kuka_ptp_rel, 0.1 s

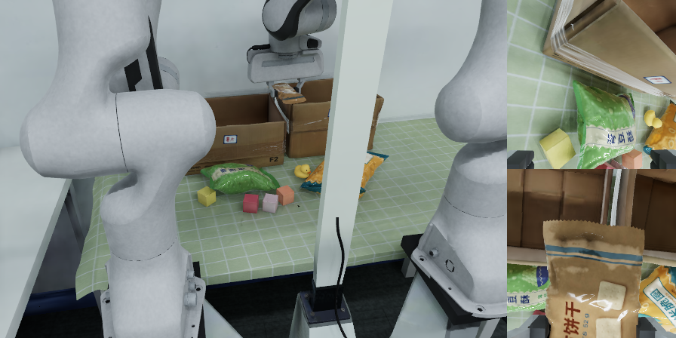R joints 9 15 17 -124 -3 133 67, 480 -53 250, -11 -1 -99, 12 -99 0, 51. L joints 4 14 -10 -151 -89 148 109, 392 219 139, 17 -58 -80, 22 -77 61, 78. Camera -530 207 691, 82 -14 -55, -17 -99 0

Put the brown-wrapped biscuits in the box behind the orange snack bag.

R: PTP_REL {A1 -0.87, A2 0.36, A3 -0.62, A4 0.54, A5 -0.12, A6 -0.14, A7 -1.39}
R: GRIP(49.1)
L: PTP_REL {A1 0.06, A2 0.62, A3 -0.25, A4 0.17, A5 -1.64, A6 -1.21, A7 1.38}
